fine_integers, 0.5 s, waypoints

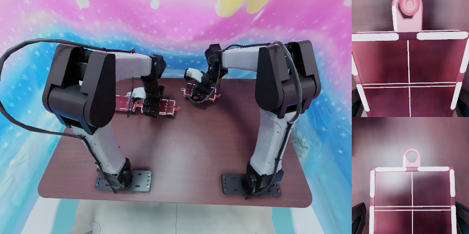R 407 -40 36, 9 48 -87, 98 -20 -2, 97. L 313 140 35, 0 0 -100, 100 -9 0, 97. Camera -47 30 575, 50 3 -87, 3 -100 -1
40705,-3965,3580,-21418,-17344,-5435,9734,31346,14027,3465,-23140,-21240,35,9740

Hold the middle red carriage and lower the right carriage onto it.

40776,-3974,3361,-21438,-17335,-5442,9774,31367,14015,3440,-23139,-21254,26,9820
